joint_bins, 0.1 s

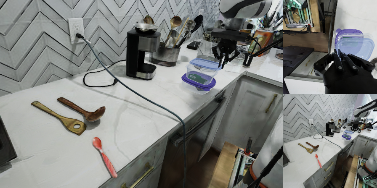R joints -8 -15 -42 -123 -11 109 47, 290 -391 157, -5 2 -100, 100 -4 -5, 12. Camera 157 518 471, 46 -71 -53, -81 -58 7

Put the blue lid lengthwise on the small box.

128 128 128 126 128 131 128 1
